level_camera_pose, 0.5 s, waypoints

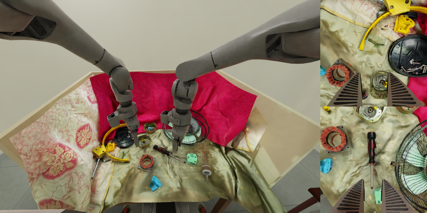R 89 520 404, 0 100 0, 51 0 86, 44. L -143 522 455, 6 100 -2, -45 5 89, 65. Base. Camera 614, 0 54 84, 100 0 0
R522630351500600500551500586044 L464630364506600498455505589065 B500500500

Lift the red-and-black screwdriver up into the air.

R522630351500600500551500586045 L457627335514597482418522552067
